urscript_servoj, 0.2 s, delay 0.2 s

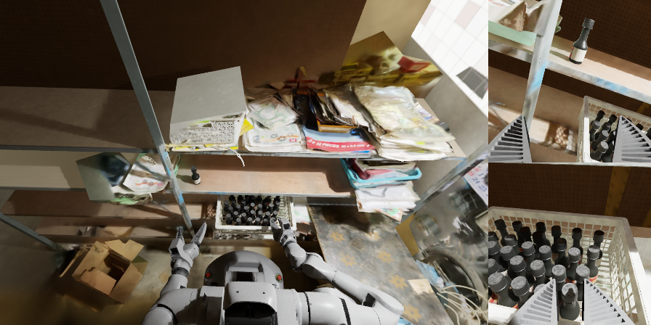R joints -80 -67 -34 -136 66 -15 -45, 480 -166 -152, 79 17 -59, 20 -98 0, 34. L joints 141 -17 -10 -167 -17 31 -11, 356 261 5, 93 0 -37, 12 -95 30, 118. Camera -80 31 1075, 62 -1 -79, 2 -100 3
servoj([-1.3951, -1.1739, -0.5992, -2.3728, 1.1591, -0.2693, -0.7840]) # right
rq_move(183) # right
servoj([2.4530, -0.2950, -0.1739, -2.9080, -0.2968, 0.5425, -0.1856]) # left
rq_move(3) # left

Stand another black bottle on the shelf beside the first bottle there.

servoj([-1.3570, -1.0903, -0.6470, -2.2693, 1.0929, -0.2786, -0.7310]) # right
rq_move(181) # right
rq_move(2) # left
